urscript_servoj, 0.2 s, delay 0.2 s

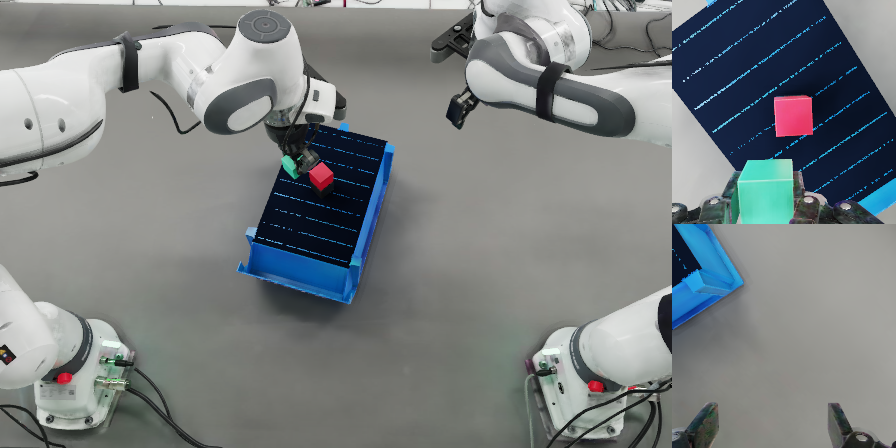R joints 24 -7 6 -126 0 118 -13, 436 -271 292, 0 -1 -100, 69 -72 0, 76. L joints -44 1 -8 -119 -3 121 -2, 326 75 279, -2 -4 -100, -75 -66 4, 35. Camera -188 -18 1174, 40 1 -92, 2 -100 0
servoj([0.4123, -0.1155, 0.1029, -2.1919, -0.0055, 2.0563, -0.2228]) # right
rq_move(28) # right
servoj([-0.7673, 0.0242, -0.1440, -2.0732, -0.0507, 2.1136, -0.0313]) # left
rq_move(150) # left

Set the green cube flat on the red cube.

servoj([0.4112, -0.1155, 0.1042, -2.1921, -0.0049, 2.0569, -0.2228]) # right
rq_move(29) # right
servoj([-0.7933, 0.0845, -0.1637, -1.9999, 0.0103, 2.0819, -0.1336]) # left
rq_move(254) # left
